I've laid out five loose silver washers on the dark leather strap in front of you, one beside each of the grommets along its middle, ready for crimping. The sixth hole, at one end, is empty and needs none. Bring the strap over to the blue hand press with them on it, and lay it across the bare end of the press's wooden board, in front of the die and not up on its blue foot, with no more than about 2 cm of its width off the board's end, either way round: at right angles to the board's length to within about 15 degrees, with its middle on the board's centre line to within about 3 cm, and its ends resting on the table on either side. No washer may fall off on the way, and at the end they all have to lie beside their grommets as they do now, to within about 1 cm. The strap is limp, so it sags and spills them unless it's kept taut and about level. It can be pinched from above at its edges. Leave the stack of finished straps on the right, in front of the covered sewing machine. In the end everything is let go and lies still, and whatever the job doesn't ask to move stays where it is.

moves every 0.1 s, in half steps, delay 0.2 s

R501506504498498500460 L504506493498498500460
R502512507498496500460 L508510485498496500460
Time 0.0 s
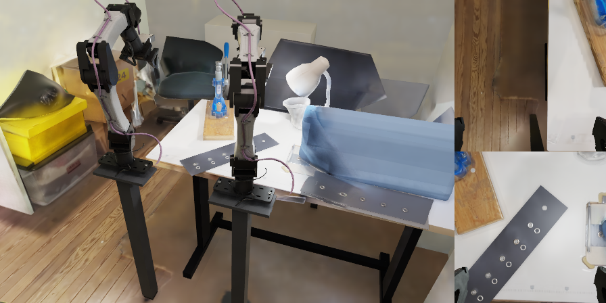C535 R524630539516589542594499466090 L421629581517589543594498466090

R508530518494488500460 L522526464494488500460
R511546528490482499480 L530532448492482500480
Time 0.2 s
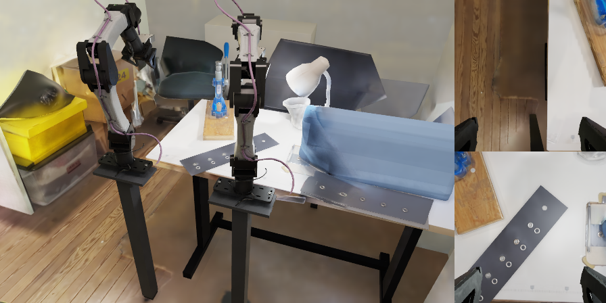C535 R524630539516589542594499466051 L422630580517589541594498466050

R510540525490484499490 L521518458496482499490
R507542529490480498500 L517518459498476500500
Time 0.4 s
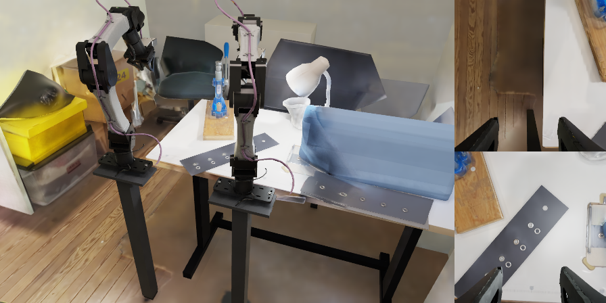C535 R525633541515590540595498469031 L425634576517591538594497466031

R509542531492476498500 L520526454496472499500
R514552535490474498500 L528540439492470500500
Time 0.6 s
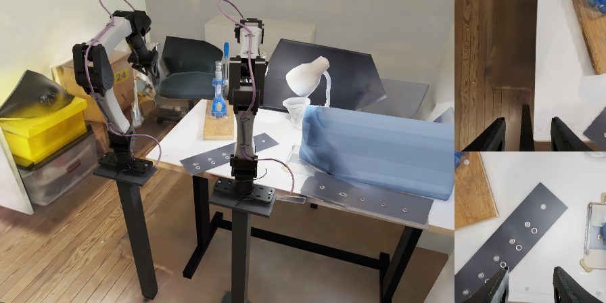C535 R526636543514591538596496472031 L427635573516591537595496470031

R510542527492480498500 L517526457496474499500
R509544529492478500500 L512526462496470499500
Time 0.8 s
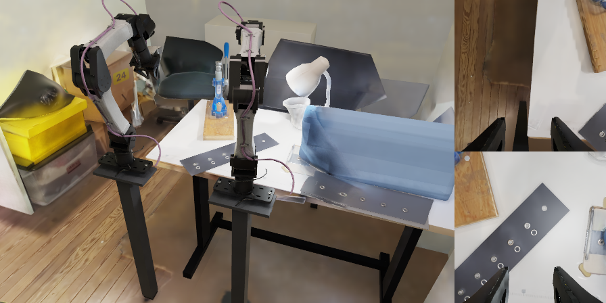C535 R528640545513592536597495477031 L430640567514593534596496473031

R509544529492476500500 L515532456494468500500
R515554531490474499500 L525542444492468500500
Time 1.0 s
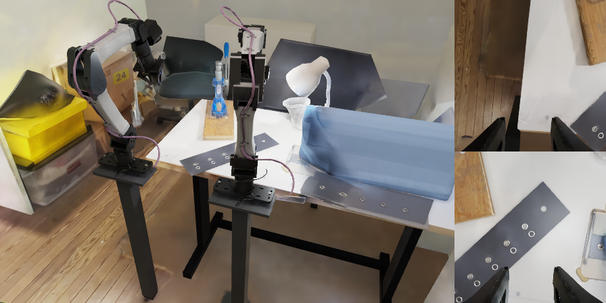C535 R528643547512593534598494481031 L432642564512593533597495478031

R511548523490478499500 L517530457494472499500
R511548523490476499500 L513530458494468499500
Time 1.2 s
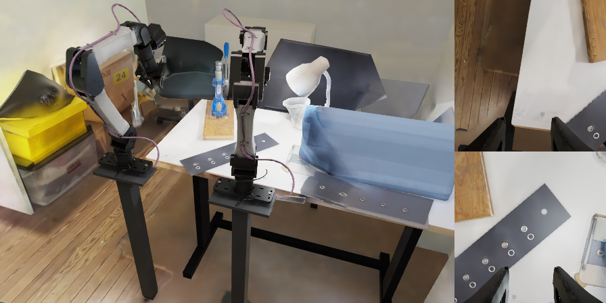C535 R530647549510594532599494486031 L435646559511595530598495482031

R514548526490474499500 L516534454494466500500
R518558527488474499500 L521544443492466500500
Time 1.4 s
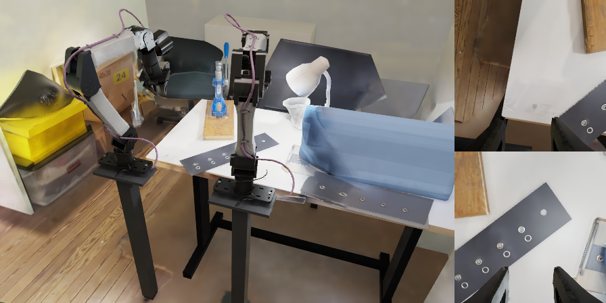C535 R530650551509595530599493491031 L437649556509595528599494488031

R513548522490478499500 L513534456496470501500
R513548520490476499500 L512534460496466501500
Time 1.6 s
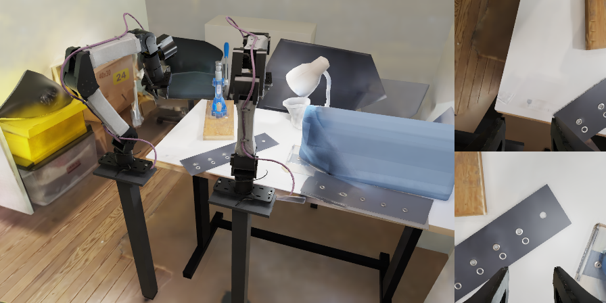C535 R532654553508596528600492497031 L440653550507596525600495492031

R516550519489476501500 L517536459496466499500
R521560522487474501500 L524548448492466500500
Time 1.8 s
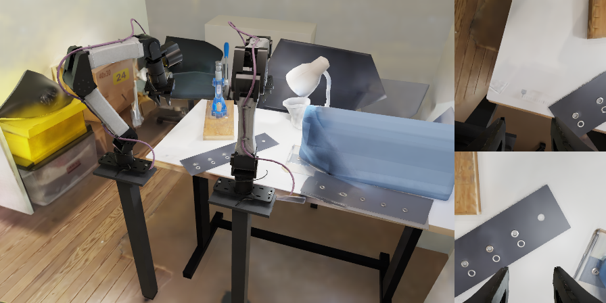C535 R533658555507596526600492502031 L441656547506597524600495498031

R516550517489478501500 L514540462493470502500
R514548518492476500500 L517542465493468502500
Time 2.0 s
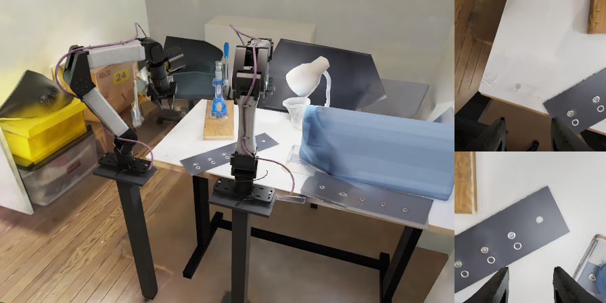C535 R535662557506597523599492507031 L444660542505598522600494502031

R516546519492474500500 L521546460494468500500
R522558520489474501500 L526556447489468501500
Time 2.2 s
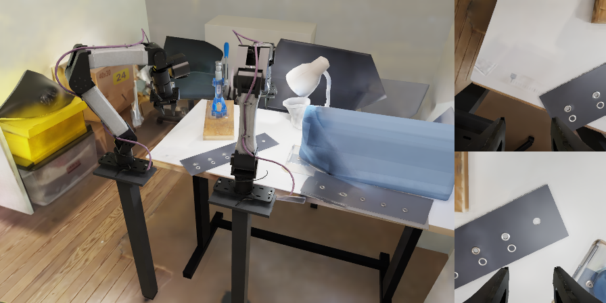C535 R537666558506598520599492512031 L446663539503598520599495509031

R519548515489478501500 L519544459491472502500
R521546516489478501500 L518546461491470502500
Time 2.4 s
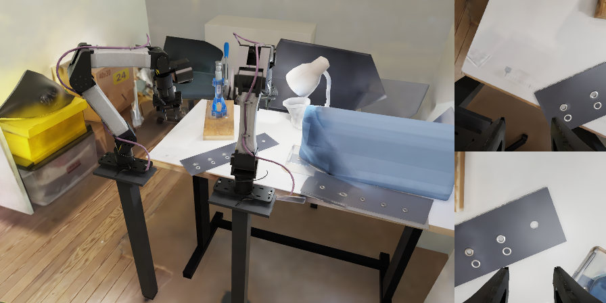C535 R538671559505598518598492517031 L448667535503598518599495513031

R520542518492476500500 L521550458490470499500
R526550521492474500500 L524562446487470501500
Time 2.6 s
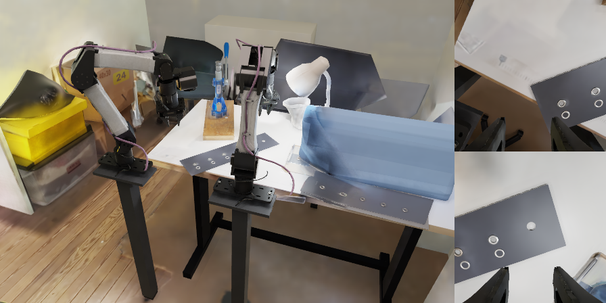C535 R540675560504599514597493522031 L450671532502599516598495520031

R521542514491478502500 L517548459489474501500
R522544512491478502500 L518550461490472499500
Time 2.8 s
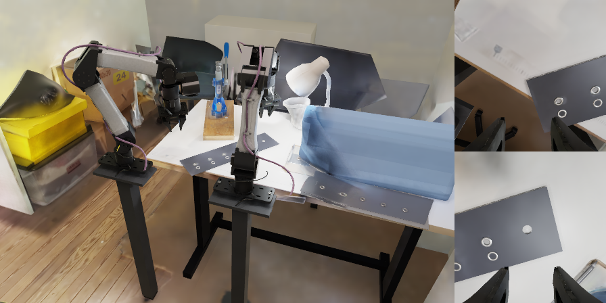C535 R542679561504599512596493527031 L452676528500599513597496525031

R524546512490476499500 L521556460488472499500
R522548512490476499500 L519562457487474501500
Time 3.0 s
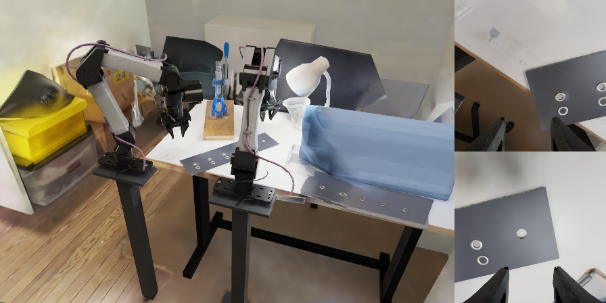C535 R543683562503599510595494531031 L454679525501599511595496530031

R521552507488476499500 L516560463487474503500
R518544501490478499500 L514552470490476499500
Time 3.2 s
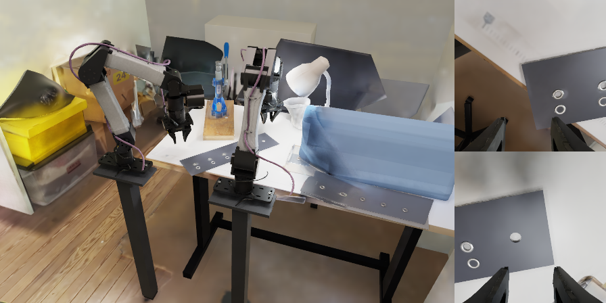C535 R545687564503600508593495537031 L456685521499600507594498535031

R518536501492482500500 L510544476492480500500
R515526500494486500500 L505536481493484502500
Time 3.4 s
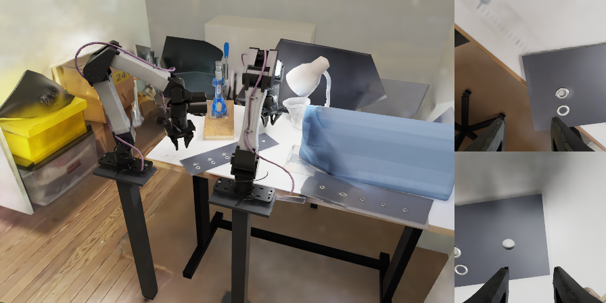C535 R546691564503600506591495541031 L457689519500600505592498540031

R513522499494488500500 L502530486493488502500
R509520498494490500500 L496526491495490503500
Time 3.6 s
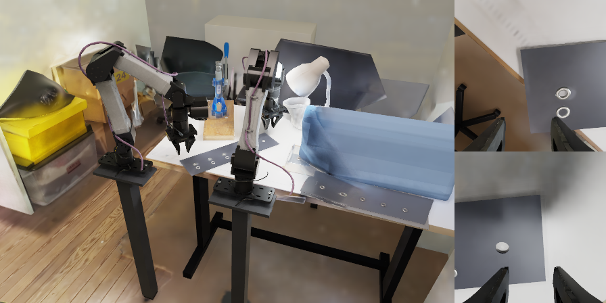C535 R547693565503600505590495544031 L458692517500600503590498543031

R507520498492490500500 L490524491495492505500
R507520496492492500500 L490522491497492505500
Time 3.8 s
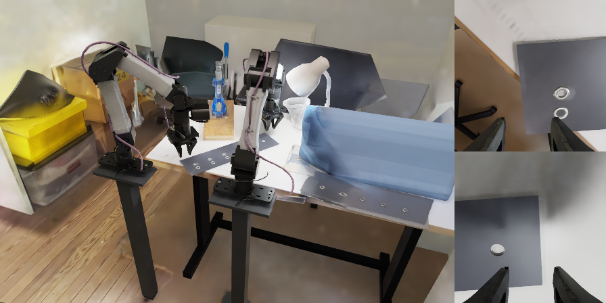C535 R548695565503600505589495546031 L459694517502600502589498546031

R507518496492492500500 L489522493496492507500
R506518493494492500500 L487522493496492507500
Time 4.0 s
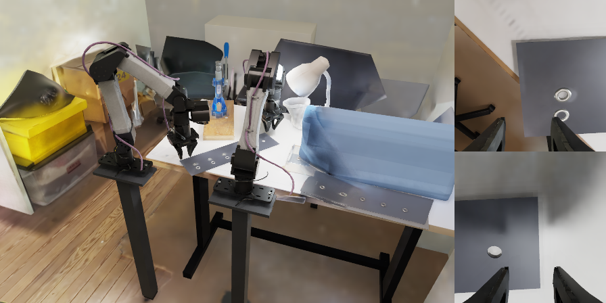C535 R548696565503600504588495548031 L460696516502600501588498547031

R506516493494492500500 L487522495496494507500
R506514493493494502500 L484518496496496507500
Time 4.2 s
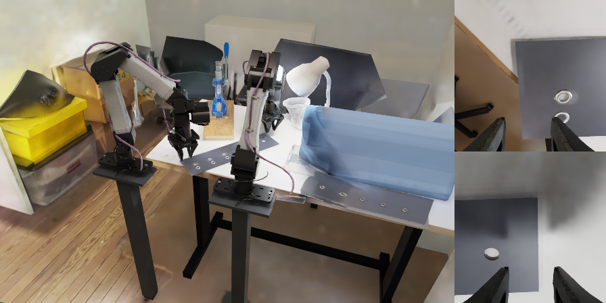C535 R548697565503600503587495549031 L460697516502600500587498548031

R504514491491496502500 L484512496498496508500
R502510490493498502500 L484506496498496508500
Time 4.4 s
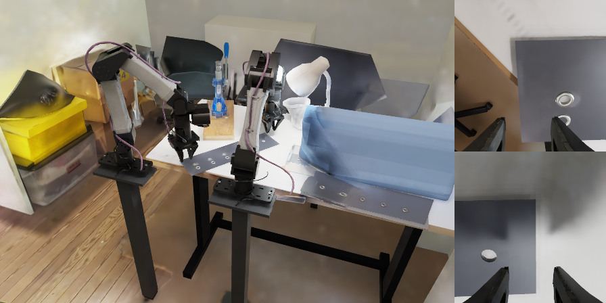C535 R549697566504600504586495550031 L460698516502600500587498549031

R502506490493498502500 L482506497498498510500
R502504492493498502500 L480506497498498510500
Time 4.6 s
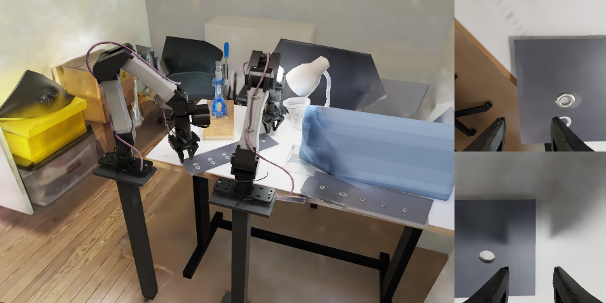C535 R549698565503600503586495550031 L460698516503600500587498549031

R502504490493498502500 L480506497498498510500
R501504490493498502500 L482504497500500508500
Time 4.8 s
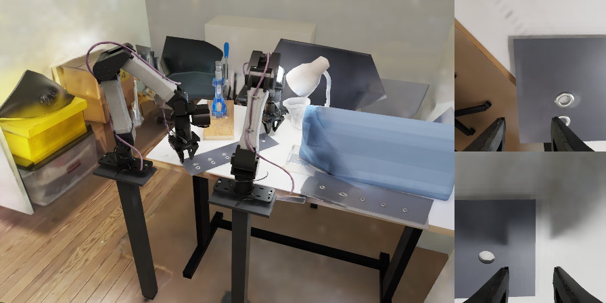C535 R549698566504600503586495551031 L460699515503600499587498550031

R499504489495500503500 L482502497500498508500
R498504491 L486502498500500506500
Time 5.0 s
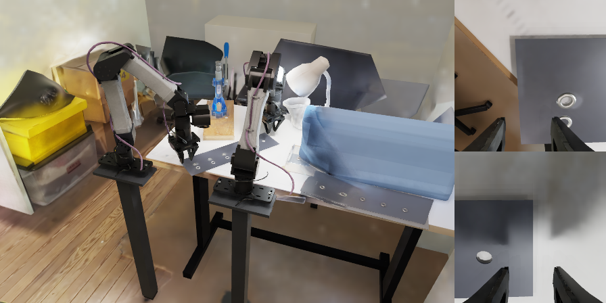C535 R549698565503600502586496551031 L460699515502600499587499550031

R499502496 L489500501
L494500500
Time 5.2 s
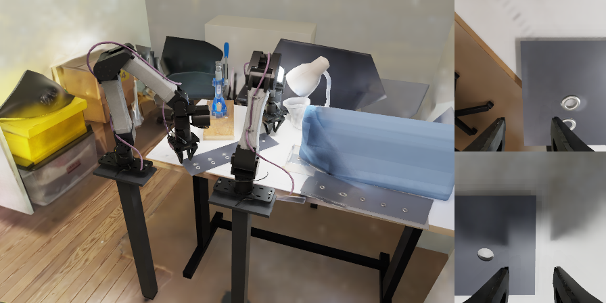C535 R549699565503600501586497551031 L459699515500600499586500550031

hold
hold
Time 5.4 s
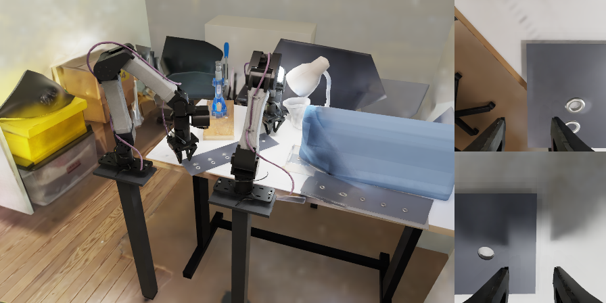C535 R549699564503600501586497551031 L458699515499600499586501550031

hold
hold
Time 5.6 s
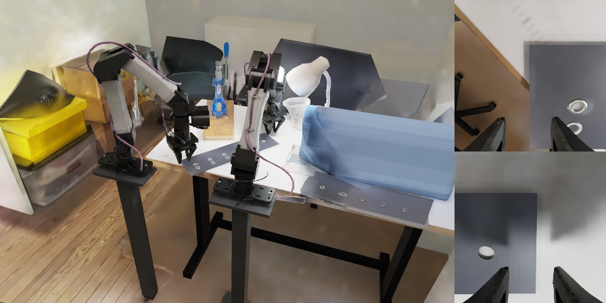C535 R549699564503600501586497551031 L458699515499600499586502550031

R499506498 L504504501
R501512496 L506510500
R501516494 L507514498
R502522492 L511516499
R500524492 L515516500
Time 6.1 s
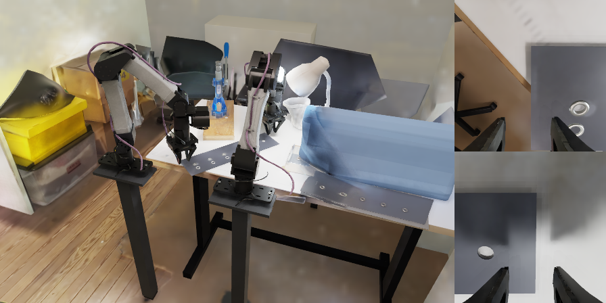C535 R550699564503600501586497551031 L457700515497600499587503550031

R499524496 L516514500
R500522500 L516516500
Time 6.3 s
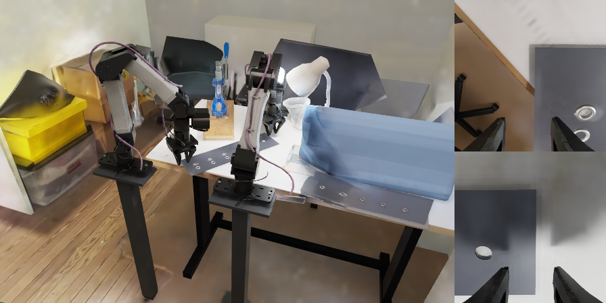C535 R550700563503600500586498551031 L457701515497600498587504550031

R500520500 L515516500
R498522500 L514516502
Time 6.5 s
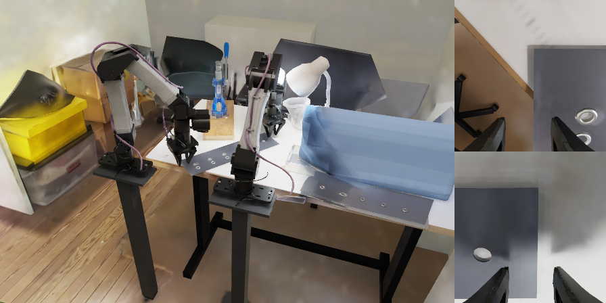C535 R550702563502600500586498551031 L457702514497600498587504550031

R499522498 L514516502
R498518500 L514510502
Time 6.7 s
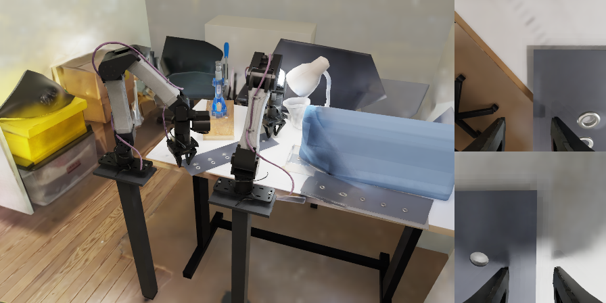C535 R550703563503600501586498551031 L457704514497600498587504550031

R498512500 L514506502
R498508500 L514502502
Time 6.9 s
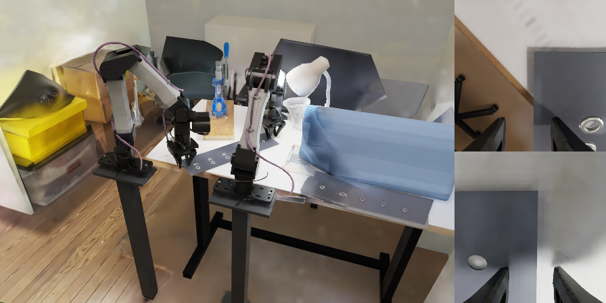C535 R550704563503600500586498551031 L457705514497600498587504550031

R498506500 L512502501
R499506498 L512502501
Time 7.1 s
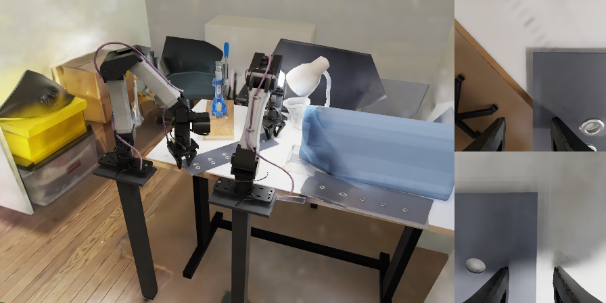C535 R550704563503600501586497551031 L458705514497600499587503550031

R497506497 L510502501
R497506497 L510500502
